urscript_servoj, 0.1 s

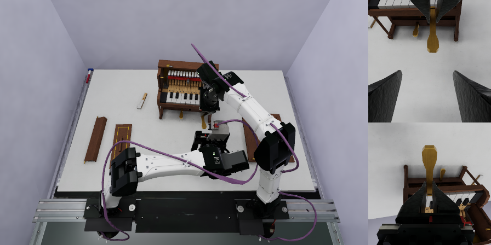R joints 32 110 109 -66 0 31, 349 -65 200, 33 19 -92, -5 98 19, 10. L joints -80 115 101 -60 -73 -63, 230 -66 216, 96 10 -27, 6 -99 -16, 67. Camera -159 19 971, 51 -1 -86, 1 -100 1
servoj([0.5607, 1.9178, 1.9064, -1.1569, -0.0003, 0.5408]) # right
rq_move(228) # right
servoj([-1.3931, 2.0010, 1.7654, -1.0425, -1.2809, -1.0916]) # left
rq_move(70) # left

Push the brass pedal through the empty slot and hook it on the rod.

servoj([0.5839, 1.9144, 1.9100, -1.1898, 0.0180, 0.5661]) # right
rq_move(255) # right
rq_move(68) # left
